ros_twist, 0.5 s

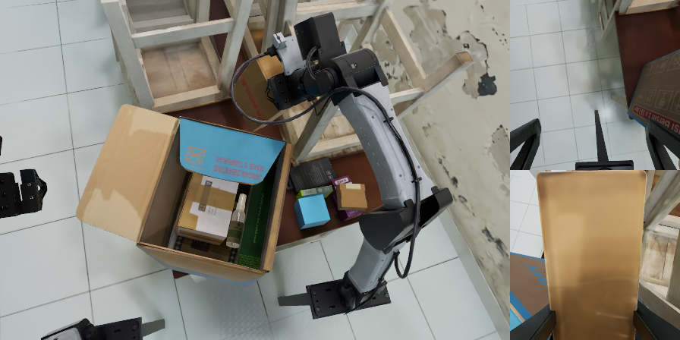R 444 -165 474, 49 25 -83, 37 -93 -6, 45. L 275 349 492, 45 -2 -89, -1 -100 2, 98. Camera 30 25 1062, 36 -16 -92, -18 -98 11

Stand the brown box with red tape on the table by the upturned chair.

right_twist: {linear: {x: 0.032, y: -0.016, z: -0.100}, angular: {x: -0.08, y: 0.17, z: -0.13}}
right_gripper: {position: 0.034}
left_twist: {linear: {x: 0.000, y: 0.000, z: 0.000}, angular: {x: 0.00, y: 0.00, z: 0.00}}
left_gripper: {position: 0.098}
